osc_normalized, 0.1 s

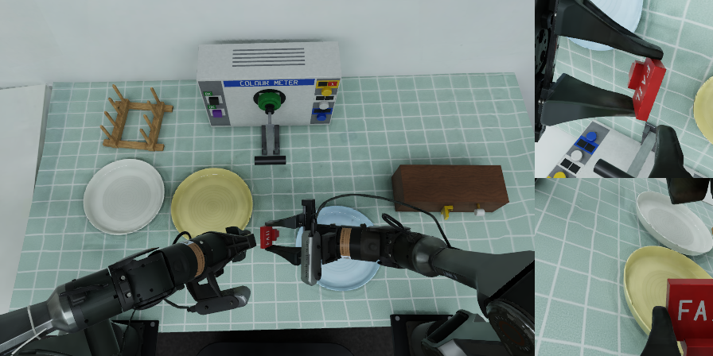R 183 1 137, 19 92 -35, 90 -1 44, 39. L 164 62 182, 41 -43 -80, -6 87 -50, 35. Camera 3 -5 858, 38 2 -92, 0 -100 -2

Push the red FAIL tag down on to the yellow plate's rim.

[0.002, 0.000, -0.002, 0.000, 0.000, 0.000, 1.00, -0.010, -0.030, 0.003, 0.036, -0.052, -0.093, 0.27]
